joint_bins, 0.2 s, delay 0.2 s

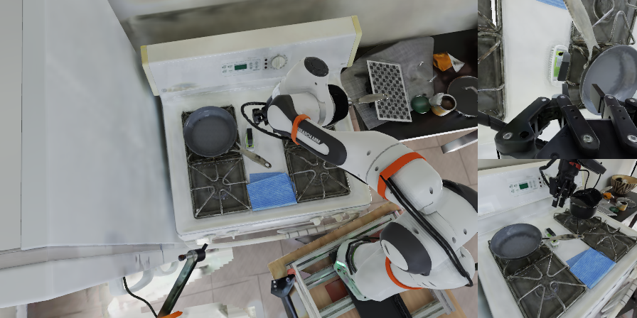R joints 13 3 -5 -119 25 127 3, 574 146 198, 7 35 -94, 17 92 35, 35. Camera 239 383 1248, 23 -10 -97, -41 -91 0

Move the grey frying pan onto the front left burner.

130 137 129 134 128 131 131 101
